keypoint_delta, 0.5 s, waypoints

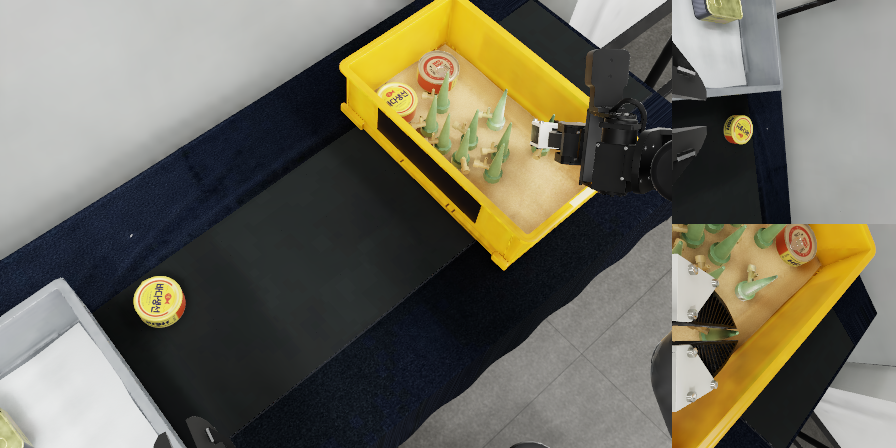R 351 1042 706, 0 76 64, 100 2 -3, 13. L -176 870 175, -44 50 74, 86 0 51, 25. Camera 1117, 0 89 45, 100 0 0

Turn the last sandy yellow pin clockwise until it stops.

R496507502513499500487499501 L500500500504500503496500498
